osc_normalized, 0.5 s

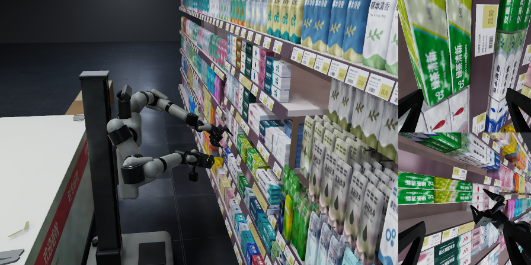R 418 -58 645, 56 71 -43, -79 62 0, 83. L 584 247 623, 77 0 -64, -64 0 -77, 90. Camera 172 -1780 1429, 11 93 -34, 99 -12 0

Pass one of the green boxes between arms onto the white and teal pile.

[0.000, 0.000, 0.000, -0.002, -0.009, 0.001, -0.85, 0.223, -0.045, 0.005, 0.000, 0.052, -0.020, -0.98]
